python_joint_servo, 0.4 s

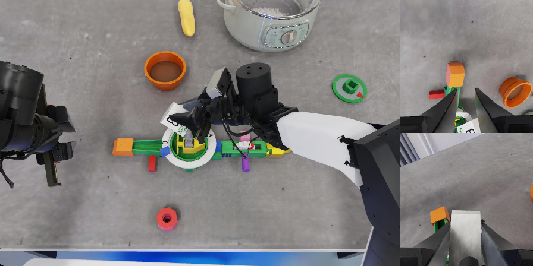R joints 30 112 63 21 -48 -4, 363 50 107, 14 93 -34, 91 -26 -32, 28. L joints -14 66 60 -55 2 -114, 271 232 163, 41 -13 -90, 90 21 38, 18. Camera 4 -1 706, 46 0 -89, 3 -100 2
right.servo_j([0.524, 1.961, 1.107, 0.361, -0.829, -0.069])
right.gripper.move(0.028)
left.servo_j([-0.248, 1.157, 1.041, -0.965, 0.029, -1.992])
left.gripper.move(0.018)

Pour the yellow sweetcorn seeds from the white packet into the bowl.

right.servo_j([0.519, 1.964, 1.081, 0.458, -0.846, -0.038])
right.gripper.move(0.000)
